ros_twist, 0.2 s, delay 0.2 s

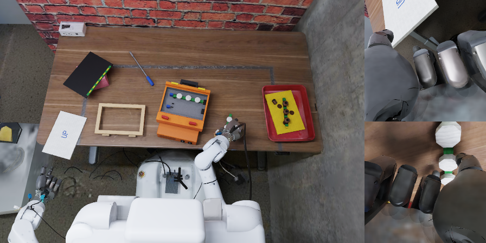R 433 -267 26, 28 5 -96, -39 92 -6, 37, tips -22 -133 249, -19 -179 249, -3 -137 150, 18 -140 143, 34 -152 127. L 204 607 41, 99 -10 -8, -9 -3 -100, 40, tips -48 142 239, -48 191 239, -19 146 142, 0 150 132, 19 159 122. Camera 29 -29 1306, 32 0 -95, 3 -100 1

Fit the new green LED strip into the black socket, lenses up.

right_twist: {linear: {x: -0.001, y: 0.003, z: -0.004}, angular: {x: 0.01, y: 0.03, z: 0.01}}
right_gripper: {position: 0.012}
right_thumb: {thumb_x: 0.013, thumb_y: -0.028, thumb_z: -0.009}
right_index: {index_x: 0.009, index_y: 0.026, index_z: -0.008}
right_middle: {middle_x: 0.000, middle_y: 0.000, middle_z: 0.000}
right_ring: {ring_x: 0.000, ring_y: 0.000, ring_z: 0.000}
right_little: {little_x: 0.000, little_y: 0.000, little_z: 0.000}
left_twist: {linear: {x: 0.000, y: 0.000, z: 0.000}, angular: {x: 0.00, y: 0.00, z: 0.00}}
left_gripper: {position: 0.039}
left_thumb: {thumb_x: 0.000, thumb_y: 0.000, thumb_z: 0.000}
left_index: {index_x: 0.000, index_y: 0.000, index_z: 0.000}
left_middle: {middle_x: 0.000, middle_y: 0.000, middle_z: 0.000}
left_ring: {ring_x: 0.000, ring_y: 0.000, ring_z: 0.000}
left_little: {little_x: 0.000, little_y: 0.000, little_z: 0.000}
